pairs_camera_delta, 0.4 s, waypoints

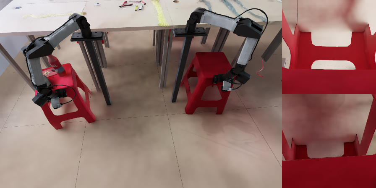R 621 -88 1210, -4 32 95, -100 -4 -2, 98. L -627 19 1172, -14 17 98, -94 28 -19, 98. Camera 550, -2 -63 -78

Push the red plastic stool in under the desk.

R: position x=+32 y=-47 z=+19 rotation rx=+0.8 ry=+3.2 rz=-0.1 | L: position x=-40 y=-69 z=+32 rotation rx=+6.4 ry=-1.9 rz=-0.4 grip=+1
